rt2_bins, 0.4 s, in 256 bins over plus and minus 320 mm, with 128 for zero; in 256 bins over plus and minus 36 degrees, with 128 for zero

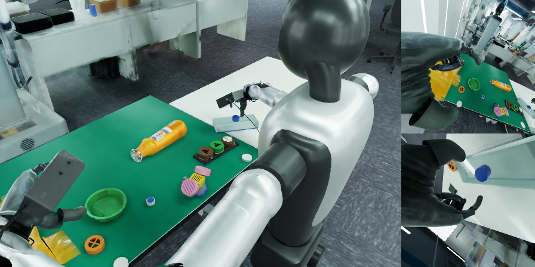R 538 -435 104, 4 -2 -100, 89 -45 5, 80, tips 37 87 126, 40 164 138, 23 110 67, 1 114 69, -21 114 67. L 296 492 455, 1 -84 -54, -100 4 -9, 96, tips 58 -62 138, 79 -167 139, 47 -101 73, 25 -111 71, 5 -114 70. Camera -179 653 886, 53 -62 -58, -76 -65 0

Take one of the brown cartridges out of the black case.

0 108 177 119 132 133 186 45 128 128 128 128 128 128 128 128 128 128 128 128 128 128 128 128 128 128 128 128 128 0 128 128 128 128 128 128 128 128 128 128 128 128 128 128 128
